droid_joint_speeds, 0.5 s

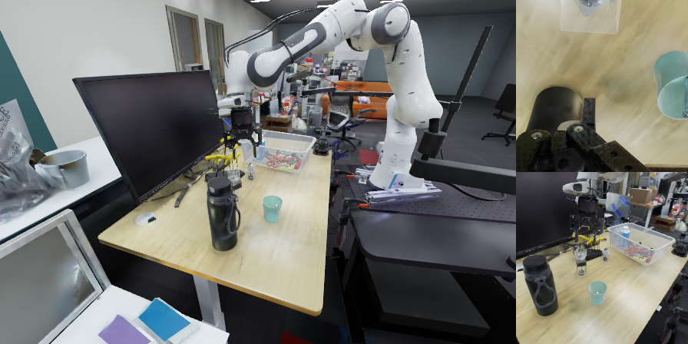R joints 2 24 15 -98 12 120 -105, 612 223 222, -11 26 -96, -93 -38 0, 72. Camera 452 903 531, 14 -87 -47, -99 -16 0

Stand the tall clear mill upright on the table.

[0.15, 0.13, -0.15, 0.21, -0.32, 0.01, 0.27, 0.18]
